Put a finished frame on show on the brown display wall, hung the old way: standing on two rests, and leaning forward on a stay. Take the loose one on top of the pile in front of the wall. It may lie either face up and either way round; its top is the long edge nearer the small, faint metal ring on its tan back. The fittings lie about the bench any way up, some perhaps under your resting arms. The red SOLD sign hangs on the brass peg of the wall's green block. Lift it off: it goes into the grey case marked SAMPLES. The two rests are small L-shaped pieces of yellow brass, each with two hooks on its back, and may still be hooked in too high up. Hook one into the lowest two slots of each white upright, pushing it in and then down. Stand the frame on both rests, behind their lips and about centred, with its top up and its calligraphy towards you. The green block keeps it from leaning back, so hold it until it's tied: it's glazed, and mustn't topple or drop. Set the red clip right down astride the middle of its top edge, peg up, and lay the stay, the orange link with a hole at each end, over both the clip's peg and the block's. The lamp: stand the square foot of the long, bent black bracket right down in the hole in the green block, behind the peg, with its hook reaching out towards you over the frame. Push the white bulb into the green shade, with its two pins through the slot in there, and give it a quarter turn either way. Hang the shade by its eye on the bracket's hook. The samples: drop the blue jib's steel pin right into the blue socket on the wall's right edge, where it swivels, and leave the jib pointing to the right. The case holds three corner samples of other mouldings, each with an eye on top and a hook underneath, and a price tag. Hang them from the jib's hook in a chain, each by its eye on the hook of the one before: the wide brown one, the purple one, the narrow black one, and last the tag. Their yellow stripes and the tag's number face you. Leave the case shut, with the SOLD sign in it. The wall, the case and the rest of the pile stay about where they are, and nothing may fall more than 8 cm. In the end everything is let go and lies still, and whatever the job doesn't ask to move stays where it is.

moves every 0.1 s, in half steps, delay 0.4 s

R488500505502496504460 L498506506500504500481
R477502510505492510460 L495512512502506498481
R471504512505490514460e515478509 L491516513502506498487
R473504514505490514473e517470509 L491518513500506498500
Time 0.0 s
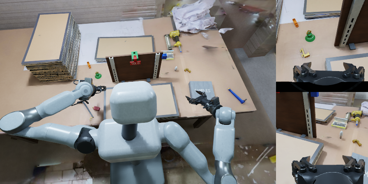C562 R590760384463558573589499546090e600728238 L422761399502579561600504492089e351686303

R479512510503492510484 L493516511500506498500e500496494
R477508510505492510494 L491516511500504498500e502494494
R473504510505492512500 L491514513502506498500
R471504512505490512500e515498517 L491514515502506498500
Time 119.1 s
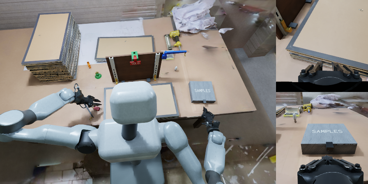C562 R627798375504546589600498496000e585730228 L425788379560577524532504405027e354674295

R506510504
R504510506498504502500
R504510504
R500508506
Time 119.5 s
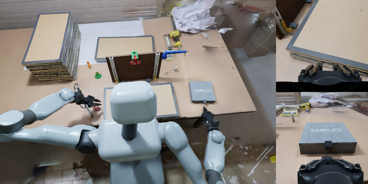C562 R628800376505546588600498495000e586731229 L425788379560577524532504405027e354674295

R502508506500504500500
R506510504
R500510504498502502500
R504510504
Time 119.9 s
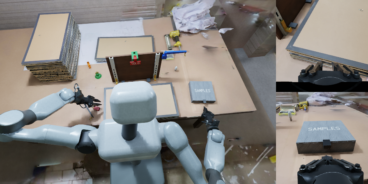C562 R629801377507547588600499493000e587732230 L425788379560577524532504405027e354674295

R504508506498502502500
R504508504
R500504502
hold
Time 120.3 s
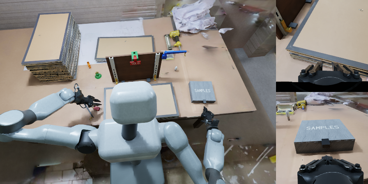C562 R630803378508548587600499491000e588733230 L425788379560577524532504405027e354674295

hold
hold
hold
hold
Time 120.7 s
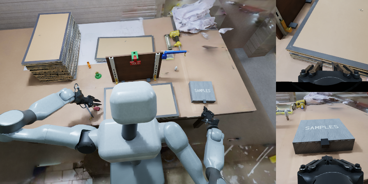C562 R630803379509549587600500490000e589734231 L425788379560577524532504405027e354674295

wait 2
R501502512
R500502524
R498500524
R498500524500502500500
R500502526
R494496525
R497474514
R498454506502498500500
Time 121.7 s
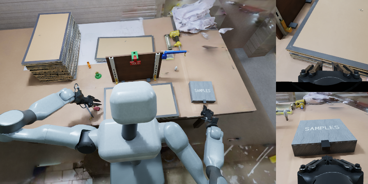C562 R631804382510549587599500489000e591735233 L425788379560577524532504405027e354674295

R500428506506498498500
R500416506506498498500
R499412512506496498500
R501412518506496498500
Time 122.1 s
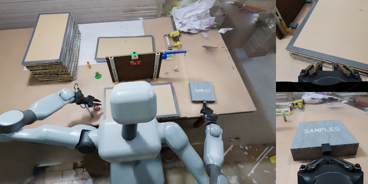C562 R630802385510549586599501488000e592736235 L425788379560577524532504405027e354674295

R502414526506496498500
R500416532508496497500
R499420540508496497500
R497422544506496498500
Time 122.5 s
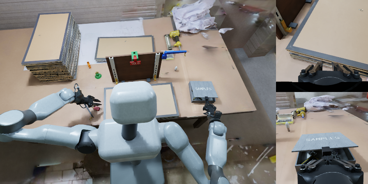C562 R630787387509547588599501490000e592733233 L425788379560577524532504405027e354674295

R498422554506496498500
R498426558508496497500
R499432564508496497500
R499438566506496498500
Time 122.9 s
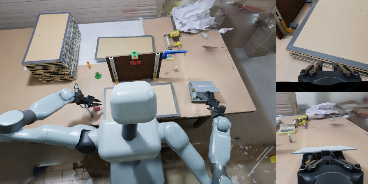C562 R631772393507544590600501491000e595732236 L425788379560577524532504405027e354674295

R498452554506498498500e541474539
R499468540e532468526
R498486528
R500482528502498498500
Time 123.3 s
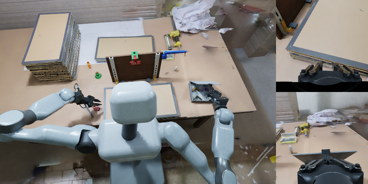C562 R631760404506541591600501493000e602732242 L425788379560577524532504405027e354674295

R498480528
R500482522e517480517
R500482524504498500500e517476517
R500488526
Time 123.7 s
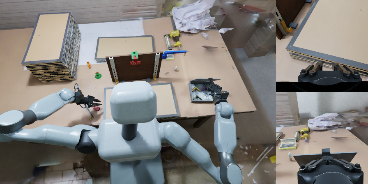C562 R631754412506539592600501494000e609728248 L425788379560577524532504405027e354674295

R500488528
R500486530502498500500
R500484532
R500488526e516484521
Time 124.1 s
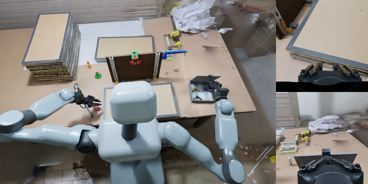C562 R631751416505537593600501494000e612726252 L425788379560577524532504405027e354674295

R498490526502498498500e516482521
R498492528
R498492530502498500500
R498492530
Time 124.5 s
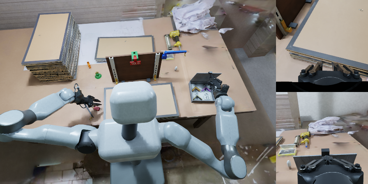C562 R631750422504537593600501495000e615725257 L425788379560577524532504405027e354674295

R498492530502498500500
R498494526
R498496526
R498496530504498500500
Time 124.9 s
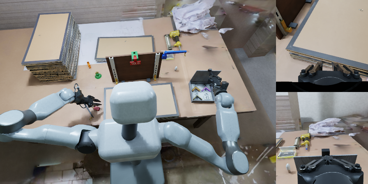C562 R631748427504536593600501496000e618723262 L425788379560577524532504405027e354674295

R498496532
R498500530
R498498524
R498500522
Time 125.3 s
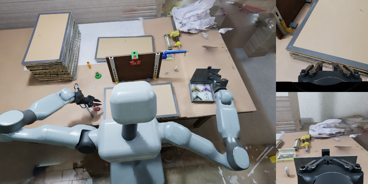C562 R631747432503535594600501496000e620723266 L425788379560577524532504405027e354674295

R500500522
R500500522502498500500
R500500520
R497502518
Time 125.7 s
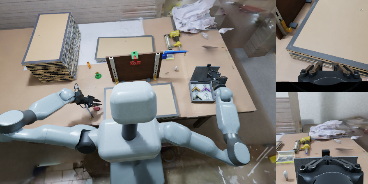C562 R631747438503534594600500497000e622722271 L425788379560577524532504405027e354674295

R497500510
R498498498
R499496492
R499496488
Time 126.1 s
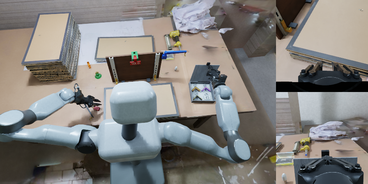C562 R632748442502533594600500497000e623721275 L425788379560577524532504405027e354674295

R499494488
R499496488
R499496490
R499496490
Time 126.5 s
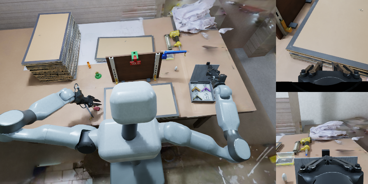C562 R631748441502533594600501498000e623721275 L425788379560577524532504405027e354674295

R499494488
R499494488
R499496490
R499496490
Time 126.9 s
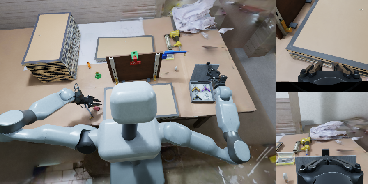C562 R631747440502533594600501498000e623722273 L425788379560577524532504405027e354674295

R499496488
R499496488
R499496490
R500496496
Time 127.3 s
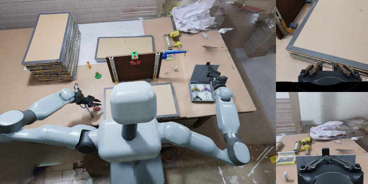C562 R631747438502533594600501498000e622722271 L425788379560577524532504405027e354674295

R500496498
hold
hold
R498510494498494496540
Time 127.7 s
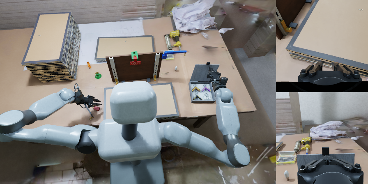C562 R631747436502533594600501498000e621722269 L425788379560577524532504405027e354674295

R495522490494488494540
R503528488492488495540
R505526488492488495539
R501522492494490494526
R499520492494490494514
R495524490492488495500
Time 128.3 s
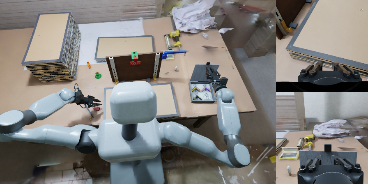C562 R630750434497536593600498504034e621721269 L425788379560577524532504405027e354674295

R499526490490488495500
R499526490490488495500
R500518494494490494500
R499520492494490494500
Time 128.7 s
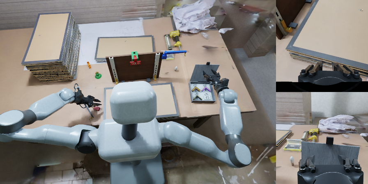C562 R629755432491541591599495513066e622720269 L425788379560577524532504405027e354674295

R497524490492488495500
R497524490490486495500
R497524490490486495500
R500518494494492496500
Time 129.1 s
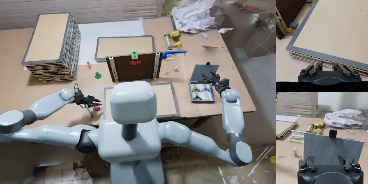C562 R628760429485547587597492521067e622717271 L425788379560577524532504405027e354674295

R498518494492492497500
R493522490490488495500
R495524490489486493500
R497526488490486495500
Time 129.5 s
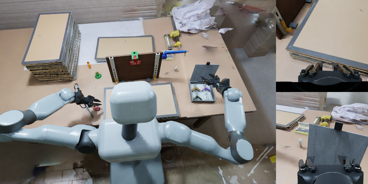C562 R627765427479553582595491531067e623715273 L425788379560577524532504405027e354674295

R498516494494492496500
R498516494492492495500
R493522490490488495500
R495524490488488495500
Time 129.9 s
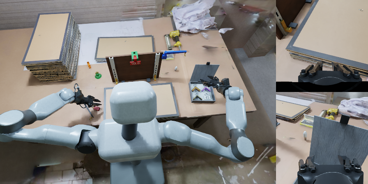C562 R626770424474560575591490540067e624714276 L425788379560577524532504405027e354674295

R495526488488488495500
R496516494492490497500
R498516494492492497500
R495520490490490495500
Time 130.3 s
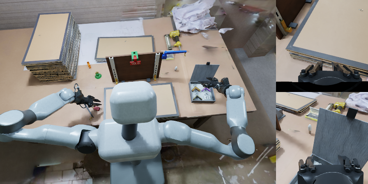C562 R625775421471566569588490547067e625712279 L425788379560577524532504405027e354674295

R493524488488488495500
R493524488488488495500
R496516494492492497500
R496516494490492497500
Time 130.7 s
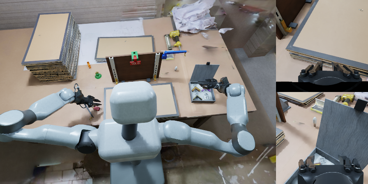C562 R624779419468572562584491554067e626711282 L425788379560577524532504405027e354674295

R495520490488492495500
R493520490488492495500
R493520490488490495500
R495518492490492497500
